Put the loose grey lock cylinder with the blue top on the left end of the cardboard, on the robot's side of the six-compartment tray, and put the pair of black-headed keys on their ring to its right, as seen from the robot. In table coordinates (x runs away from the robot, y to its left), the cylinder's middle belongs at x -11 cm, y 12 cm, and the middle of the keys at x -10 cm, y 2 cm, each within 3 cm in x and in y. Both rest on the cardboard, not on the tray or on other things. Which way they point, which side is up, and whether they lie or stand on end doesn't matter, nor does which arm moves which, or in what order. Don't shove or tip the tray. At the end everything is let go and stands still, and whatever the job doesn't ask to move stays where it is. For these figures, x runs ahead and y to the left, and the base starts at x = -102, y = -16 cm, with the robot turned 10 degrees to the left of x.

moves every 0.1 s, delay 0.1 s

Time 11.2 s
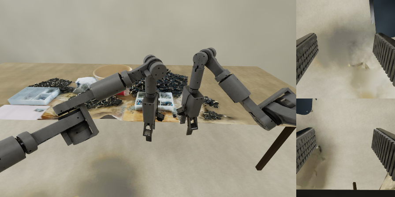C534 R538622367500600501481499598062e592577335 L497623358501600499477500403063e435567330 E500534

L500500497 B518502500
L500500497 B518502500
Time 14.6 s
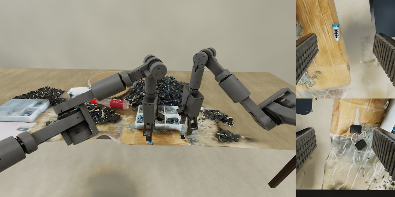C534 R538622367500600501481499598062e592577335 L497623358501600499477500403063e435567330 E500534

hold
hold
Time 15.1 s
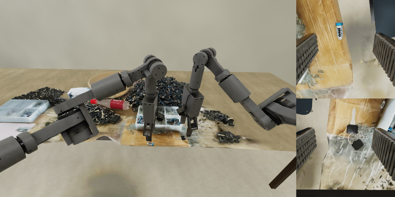C534 R538622367500600501481499598062e592577335 L497623358501600499477500403063e435567330 E500534

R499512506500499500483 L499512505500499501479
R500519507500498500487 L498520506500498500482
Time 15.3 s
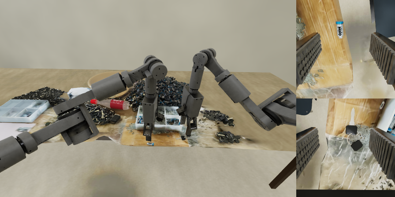C534 R538624368500600501481499598039e592577335 L497625359500600500478500403038e435567330 E500534

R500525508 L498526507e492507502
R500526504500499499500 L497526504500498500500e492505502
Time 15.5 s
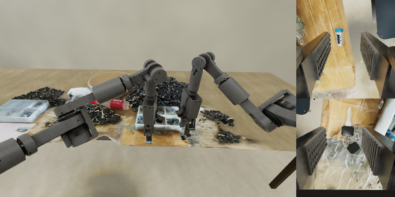C534 R538630370499600501480499598041e592579334 L497630360501600499479500402035e435569330 E500534

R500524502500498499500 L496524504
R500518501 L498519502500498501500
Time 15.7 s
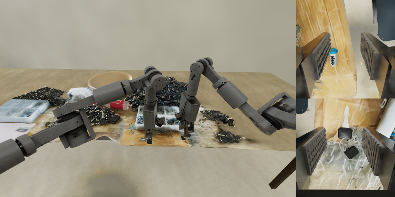C534 R538635371500600501478499598041e593581333 L496635361501600500480500402035e433570330 E500534

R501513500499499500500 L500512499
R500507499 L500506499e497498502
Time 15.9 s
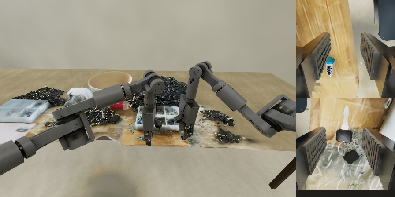C534 R538637371500600501477499597041e593583333 L496638362500600500482500402035e433571329 E500534

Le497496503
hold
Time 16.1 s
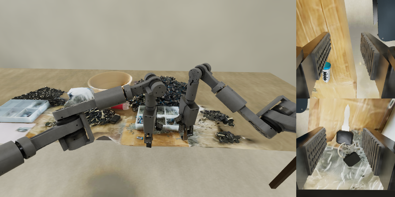C534 R538638371500600500477500597041e593583333 L496639360500600499481499402035e433571329 E500534

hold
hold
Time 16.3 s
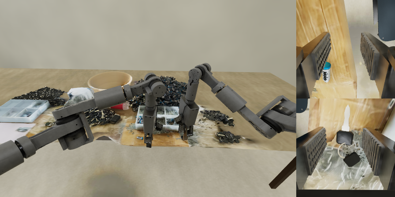C534 R538638371500600500477500597041e593583332 L496639360500600499481499402035e433571330 E500534

R500505500501501500500 L495498504
R499511500501502500500 L489496509500502500500
R500511499500502500500 L483496513500503500500
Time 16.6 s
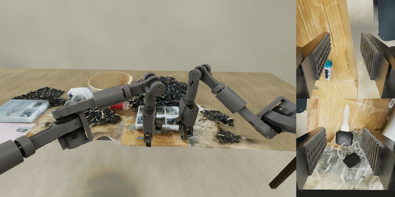C534 R538640371500600501478499598041e593584332 L494638363500600500480500402035e431571330 E500534

R500508499 L478497516500503500500
R500504500500501500460 L478500516500503500500e479494509
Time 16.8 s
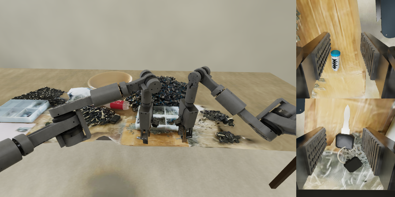C534 R538642371500600501479499598041e593585331 L490637367500600501478501402035e428570332 E500534

R500501500500501500460 L480503515500503500500e481494508
R500500500500500500471 L484503512
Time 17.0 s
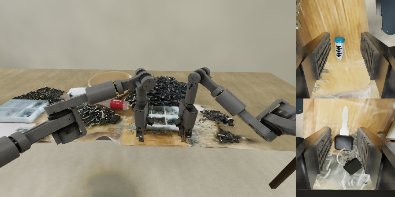C534 R538642371500600501480499598025e593585331 L486638369500600500475500403035e424569334 E500534

R500500500500500500476 L490503508500502500500
R500500500500500500476 L495502504
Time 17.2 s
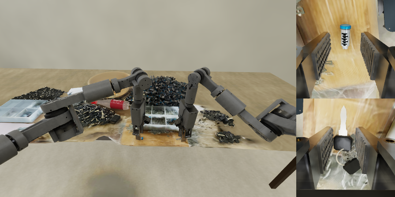C534 R538642371500600501480499598025e593585331 L483638371500600500474500403035e423569334 E500534

R500500500500500500476
R500492500
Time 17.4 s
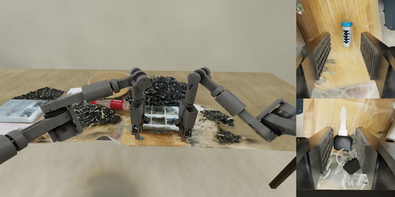C534 R538642371500600501480499598025e593585331 L483638371500600500474500404035e422569334 E500534

R500485500
R500481500
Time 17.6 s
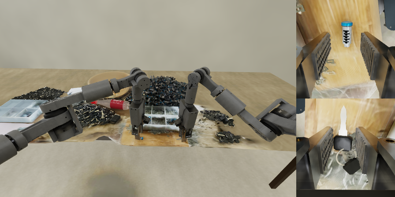C534 R538640370501600501480500598025e593584332 L483638371500600500474500404035e422569334 E500534

R500479500
R500487501 Le496496502
